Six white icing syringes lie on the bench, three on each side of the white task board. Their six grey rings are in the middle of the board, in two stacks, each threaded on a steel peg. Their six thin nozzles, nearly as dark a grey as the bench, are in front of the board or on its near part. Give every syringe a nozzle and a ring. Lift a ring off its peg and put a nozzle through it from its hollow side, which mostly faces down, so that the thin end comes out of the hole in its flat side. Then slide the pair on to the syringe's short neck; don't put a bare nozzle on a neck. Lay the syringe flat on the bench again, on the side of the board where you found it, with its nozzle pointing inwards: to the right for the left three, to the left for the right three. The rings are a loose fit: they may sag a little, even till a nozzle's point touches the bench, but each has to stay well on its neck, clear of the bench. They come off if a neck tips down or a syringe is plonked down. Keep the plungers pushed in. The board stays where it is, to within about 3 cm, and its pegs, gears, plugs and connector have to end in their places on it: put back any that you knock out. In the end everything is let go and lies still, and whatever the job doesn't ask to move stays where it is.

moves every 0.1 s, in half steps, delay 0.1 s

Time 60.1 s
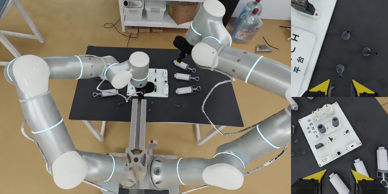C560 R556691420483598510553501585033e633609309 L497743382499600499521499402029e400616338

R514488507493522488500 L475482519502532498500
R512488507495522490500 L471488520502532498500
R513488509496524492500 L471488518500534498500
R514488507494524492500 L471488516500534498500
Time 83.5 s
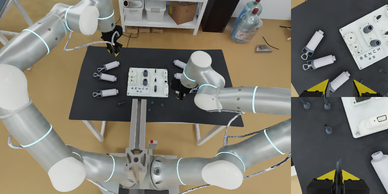C560 R560733382490599502532502595006e647615303 L457686427500600500585500447033e391607321

R502446534509494522495
R498438536510486530495
R502428544510486536495
R504426546510488538495
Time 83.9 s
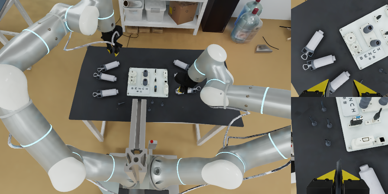C560 R559722387471596505521502598006e653617297 L457686427500600500585500447033e391607321

R500432546510490538495 L510498497
R496434544508492538495 L520496495
R482448541506492538495 L545492486
R470458542506492538495 L565488480
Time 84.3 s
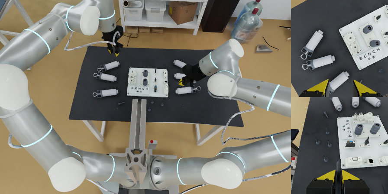C560 R558711394446584505511501599006e656619294 L459686427500600500585500448033e392607321

R460472536504492536495 L579486476
R456480532502492534495 L581488476
R469486524501496522495 L557490483
R469488524501496522495 L557490483
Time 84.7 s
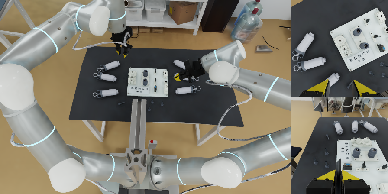C560 R550706399427568503504501600006e655620299 L472684423500600500585500447033e397606322

R459484522502492530495 L563488483
R471492522499494522495 L555490485
R471490526499496524495 L561490483
R461484524500494532495 L565490480
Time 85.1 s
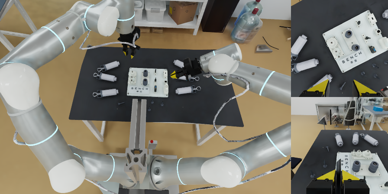C560 R543705403416554499500500600006e654622306 L482682420500600500585500447033e402605323

R473490521499496522495 L555490483
R475490523499498524495 L559490481
R463484520500494532495 L565488480
R473494519497496522495 L557490483
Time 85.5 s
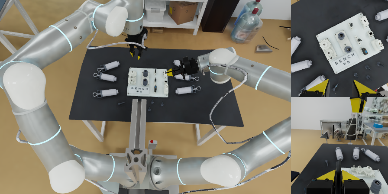C560 R536702405407537496495500600006e654626313 L493681417500600500585500448033e407605324

R475494523497498524495 L561490481
R465484520500494532495e505546548 L565490480
R475494519497496524495 L555492485
R479494521497498522495 L551492483
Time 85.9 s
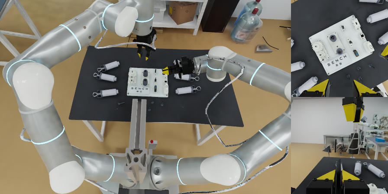C560 R531701408402519492492500600007e654633321 L504679414500600500585500447033e412605326

R477488517499496522495 L547492485
R479494517497496520495 L545492486
R483494515497498516495 L539494488
R483494513499498516495 L530498490
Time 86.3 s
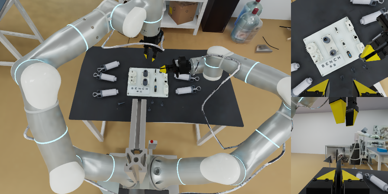C560 R526700411401505489489501599007e654639328 L512678411500600500585500447033e417606327

R483490511499498518495 L526502493
R485494511499498516495 L522502493
R489496511499498512495 L520502495
R490494509499500510495 L518500495
